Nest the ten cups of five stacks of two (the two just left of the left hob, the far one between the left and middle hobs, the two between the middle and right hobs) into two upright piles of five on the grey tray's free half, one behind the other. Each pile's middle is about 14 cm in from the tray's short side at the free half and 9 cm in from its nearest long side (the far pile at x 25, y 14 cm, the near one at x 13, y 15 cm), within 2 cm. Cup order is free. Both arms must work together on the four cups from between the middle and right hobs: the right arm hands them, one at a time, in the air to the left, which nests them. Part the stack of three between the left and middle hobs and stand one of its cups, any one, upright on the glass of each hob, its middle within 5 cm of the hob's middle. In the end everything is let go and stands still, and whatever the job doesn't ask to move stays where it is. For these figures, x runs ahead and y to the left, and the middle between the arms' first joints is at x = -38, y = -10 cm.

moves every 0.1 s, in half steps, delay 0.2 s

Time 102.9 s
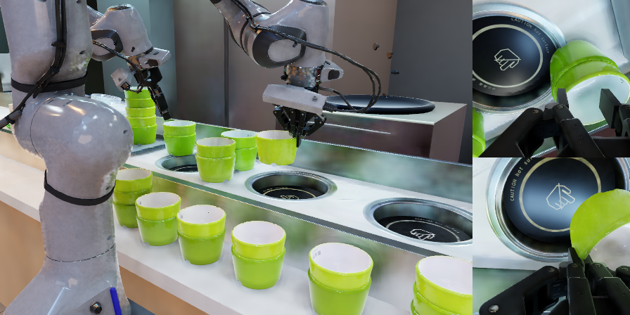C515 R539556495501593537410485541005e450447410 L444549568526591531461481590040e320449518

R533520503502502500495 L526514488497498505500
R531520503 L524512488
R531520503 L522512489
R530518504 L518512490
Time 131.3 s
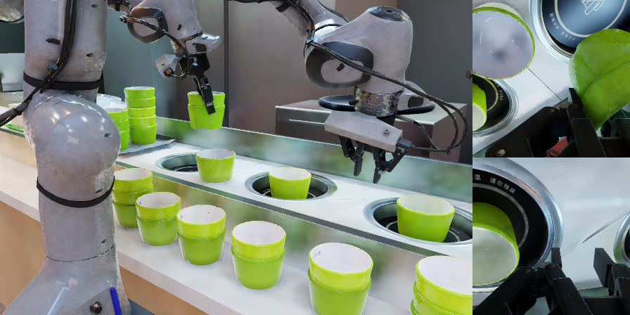C515 R570564457509592537422484561040e462450411 L480539537526593525473482595017e344462523

R432494534 L394472528503506495490
R432494534498498498500 L396472529503506495490
R432494534 L398472531505506495490
R432494536496498499500 L399470533505506495490
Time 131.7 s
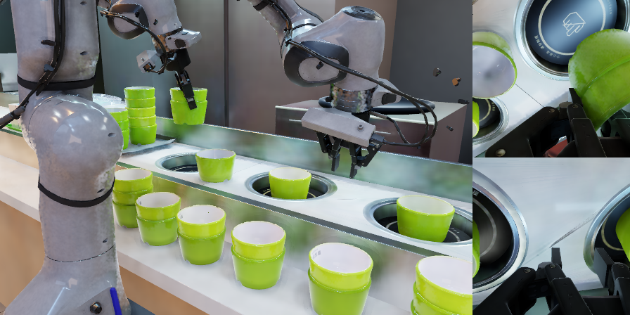C515 R560563464508592538420483558040e455448408 L466537541526593525473483595017e332454519

R432494536 L401470534505506495490
R435494537498498498500 L402468536505506493490
R435494537 L404468540506504492490
R436494537498498498500 L405468542506504492490
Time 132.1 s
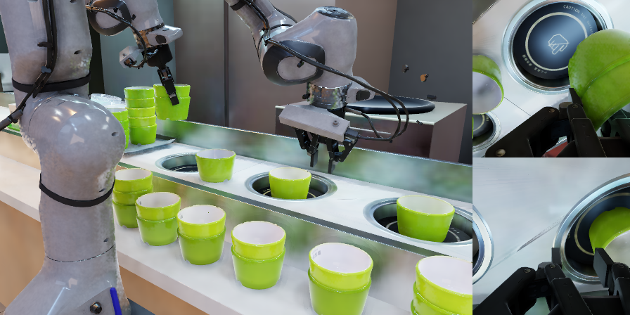C515 R549562471507593537418484555040e450447406 L453534546525594524474483595017e321449513

R436494537 L405468544506504492490
R436492537498498500500 L408468545506506492490
R437492539 L408468547506506492490
R437492539498498500500 L410468547506504492490
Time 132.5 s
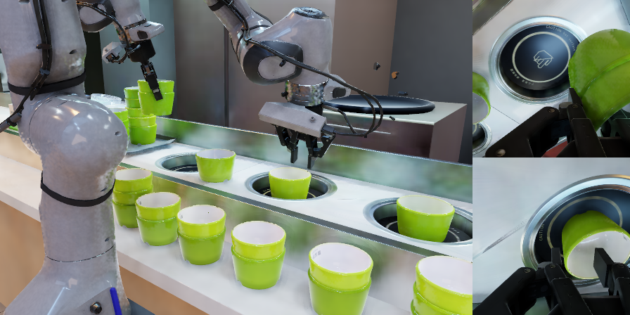C515 R538562477506593537416484553040e445446403 L440531551525594524474483595017e310447506

R437492539 L412470548506504492490
R437492541498500498500 L414470548506504492490
R437492541500500498500 L417476549507506494490
R437492541500498498500 L417478551505506495490
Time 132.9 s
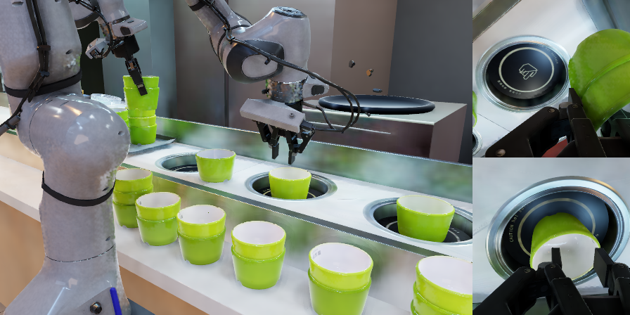C515 R528561484504593537415484550040e441446401 L427529558526594524473483595017e301446501

R437494541 L420486553505506495490
R439492540500500500500 L420490555505504495490
R438492543500500500500 L422494554505504495490
R438492543500498500500 L422496556505504495490
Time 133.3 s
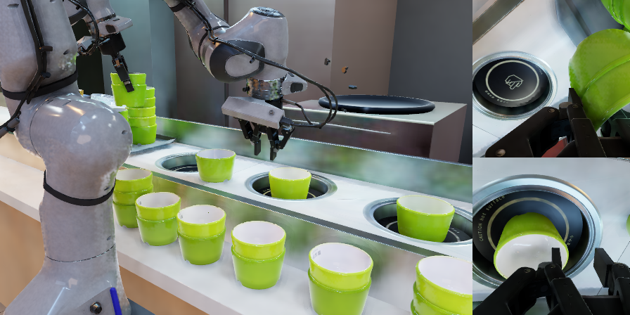C515 R517561490503593537413484547040e437446400 L415527566526594524474483595017e294446497

R442492542 L431498556506504492490
R449492538500500500500 L440496552506504492490
R460494531 L453496545506504492490
R476494522 L470492531507506494490
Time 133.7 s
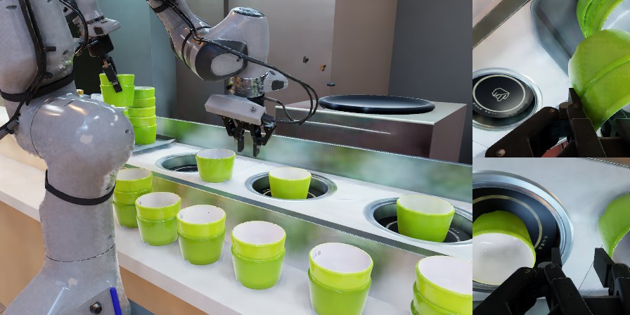C515 R507560497502593537412484544040e434446399 L404529574525594523474483595017e289447495

R482496518 L479490527507506494490
R485496516500504500500 L483490524507504494490
R485496516 L483490526507504494490
R485494518 L483490526507504494490
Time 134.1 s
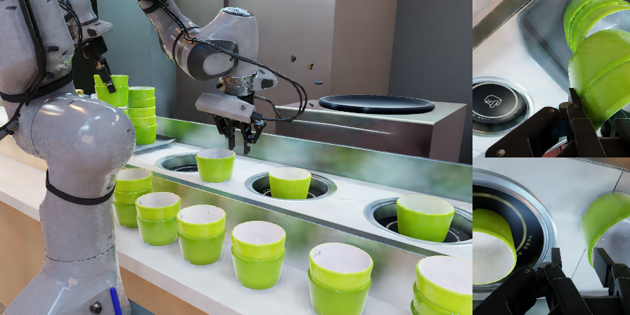C515 R502560500502593537411484543040e433446398 L398530578526594523474483595017e287447494

R487494515500502500500 L485488526506504492490
R487494515 L487488523506504492490
R489494515 L487488523507504494490
R489496515 L487488523509504494490
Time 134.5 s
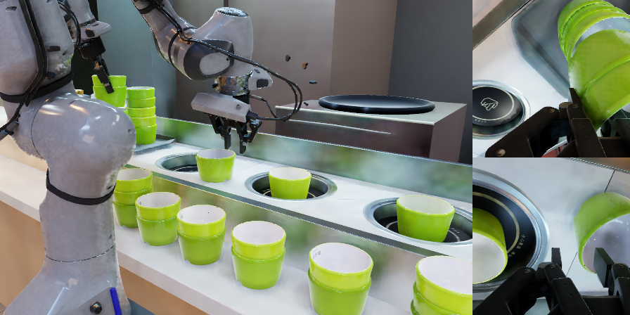C515 R499559502502593537411485542040e433446398 L396530581526594523474484595017e286447495

R494496512 L492488518509504494490
R498496509 L495488515509504494490
R501496506 L498488511507504494490
R501496506 L498486511507504494490
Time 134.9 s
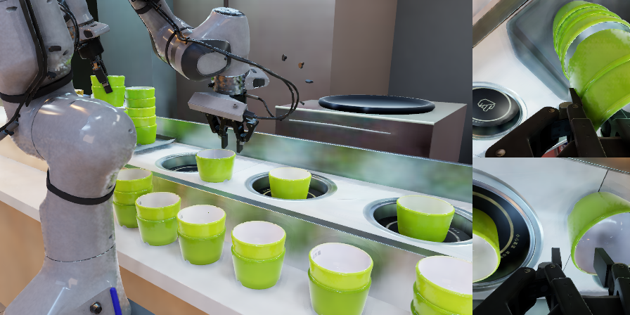C515 R497559503501593537410485541040e432446398 L394530582526594523474484595017e286448495

R501496506 L500486510507504494490
R503498503 L500486510507504494490
R503498503 L500488508505502495490
R504498501 L497492505
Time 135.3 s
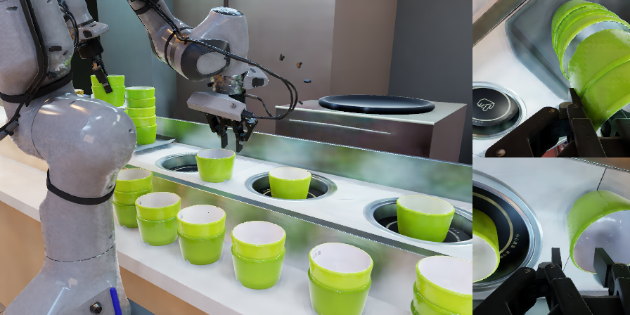C515 R497559503502593537411485543040e432446398 L394530583527593524475483595017e285448494

R502498502 L498496502
R502498502
hold
hold
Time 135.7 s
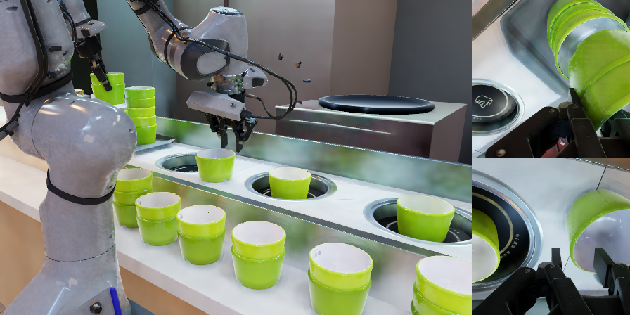C515 R497559503502593537411485544040e432446398 L394528584529592526475482595017e284448493

hold
hold
hold
hold
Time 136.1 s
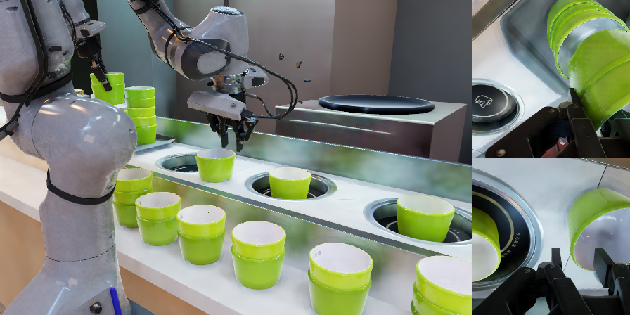C515 R498559503502593538411485544040e433446398 L394528584529592526475482595017e284448493

hold
R500520508 L502524500
R502536516 L504542499
R502548520 L504554499
R504544520 L504544501
R504542520 L506538501500500500490
R504536520 L506530501
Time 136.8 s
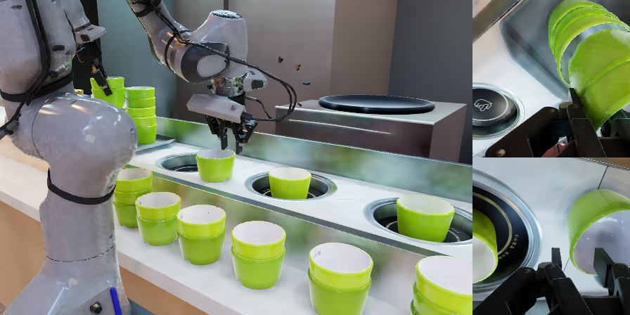C515 R497561504503593537411485543040e434446400 L393533584529592526475482595017e285448494

R505532521 L506528501
R506530519 L506528499
R506528519 L506526499
R506526517 L506524499
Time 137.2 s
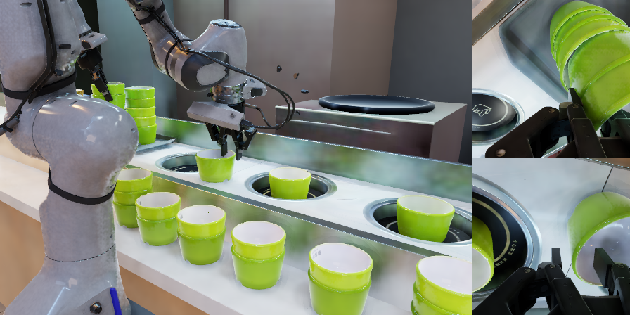C515 R497566506503593536411485544040e437446404 L394538584529592526475481595017e286447495

R506526517 L506524499
R505524515 L506522499
R507520513 L506516499
R507516511 L504510499
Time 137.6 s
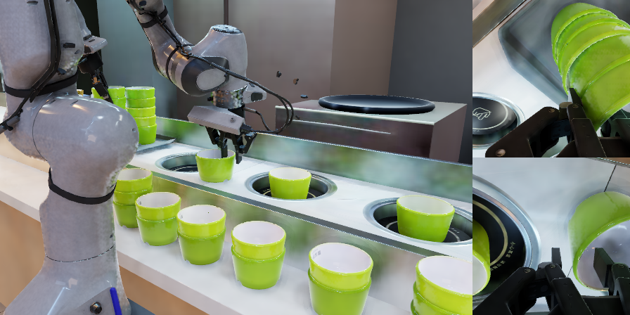C515 R497568507502593536411485544040e439446406 L394541584529592526475481595017e287447496

R506512509 L504506499
R506510509 L504504499
R504508507 L504504499
R503508505 L504504499
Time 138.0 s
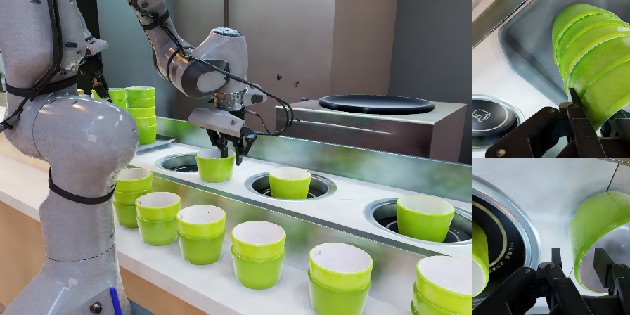C515 R497570508502593536411485544040e440446408 L394542584529592526475481595017e288447496

R503506503 L504504499
R503504503
hold
hold
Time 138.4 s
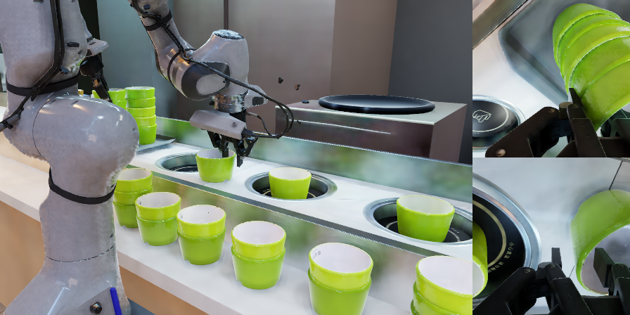C515 R498571509502593537411485543040e440446409 L394542584529592526475481595017e288447497

hold
hold
hold
hold
hold
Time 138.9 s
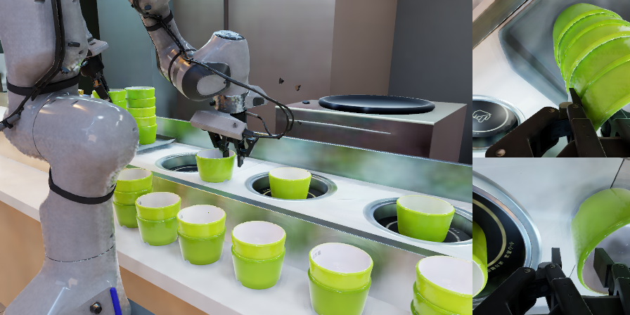C515 R498571509502593537411485543040e441446409 L394543584529592526475481595017e289447497

hold
hold
R498500498500500500460 L500496500502502500524
R498500498500500500460 L500496500502502500524
R498500498500500500463 L495480495502502500524
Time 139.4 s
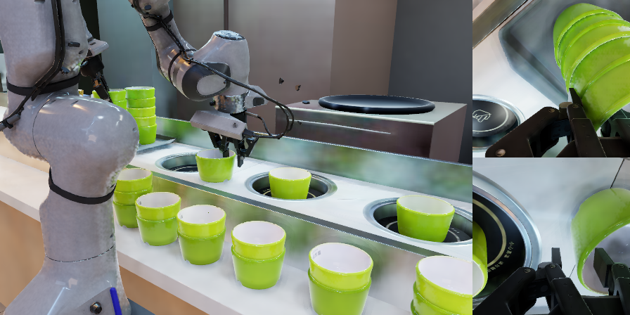C515 R498571509502593537411485543038e441446409 L394543584529592526475482595017e289447497

R498500498500500500473 L485470489500500502514
R498500498500500500484 L475446479500500502505
R500500498500500500493 L465428471
R500500498498500500494 L465440473
